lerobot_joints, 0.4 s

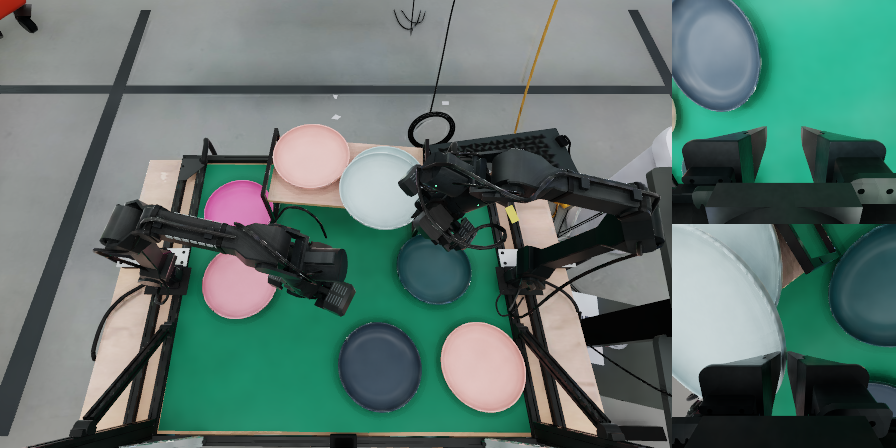R joints -13 80 83 -68 3 -63, 79 -158 235, 14 41 -90, -62 -67 -40, 5. L joints -8 106 93 -59 7 -73, -85 51 154, -17 -29 -94, 41 85 -34, 30. Camera -238 11 906, 41 1 -91, 1 -100 -1
{"right_j1.pos": -12.9, "right_j2.pos": 80.1, "right_j3.pos": 82.8, "right_j4.pos": -67.9, "right_j5.pos": 2.7, "right_j6.pos": -62.7, "right_grip.pos": 6, "left_j1.pos": -8.2, "left_j2.pos": 105.7, "left_j3.pos": 93.3, "left_j4.pos": -58.9, "left_j5.pos": 7.0, "left_j6.pos": -73.3, "left_grip.pos": 38}

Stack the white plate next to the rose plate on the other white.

{"right_j1.pos": -18.4, "right_j2.pos": 83.0, "right_j3.pos": 83.1, "right_j4.pos": -66.5, "right_j5.pos": 7.7, "right_j6.pos": -51.5, "right_grip.pos": 0, "left_j1.pos": -14.0, "left_j2.pos": 118.7, "left_j3.pos": 94.2, "left_j4.pos": -44.7, "left_j5.pos": 8.4, "left_j6.pos": -70.1, "left_grip.pos": 38}
